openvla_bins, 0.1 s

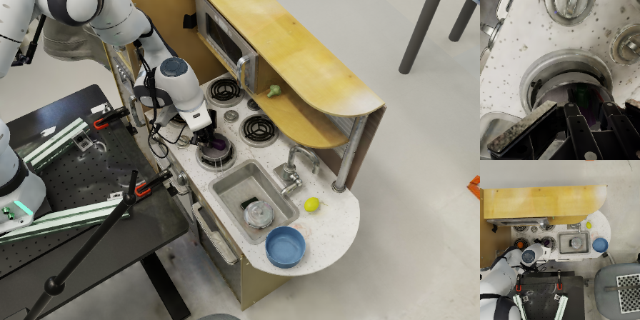R -94 -59 1521, 23 52 82, 39 -82 41, 23. Camera 1363, 0 -54 -84

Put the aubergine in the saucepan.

128 128 128 128 128 128 0
